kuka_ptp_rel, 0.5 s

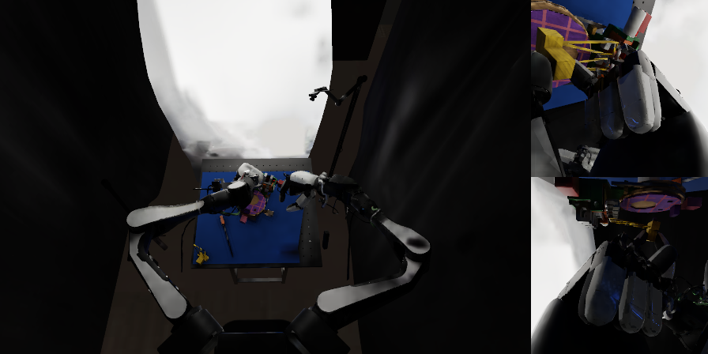R joints -21 -51 70 103 -35 -128, 396 -99 167, -54 82 -19, -84 -54 7, 27, tips 47 100 66, 49 47 72, 27 75 4, 40 74 -11, 54 71 -26. L joints 0 -81 57 52 63 16, 443 52 140, -24 -20 -95, 93 -34 -16, 17, tips 31 -96 70, 28 -55 72, 13 -73 13, 26 -76 -3, 41 -77 -14. Camera -139 -24 1206, 53 0 -85, 0 -100 0

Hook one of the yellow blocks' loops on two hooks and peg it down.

R: GRIP(31.2)
L: PTP_REL {A1 1.88, A2 0.31, A3 -0.54, A4 2.16, A5 -1.31, A6 -2.35}
L: GRIP(0.0)
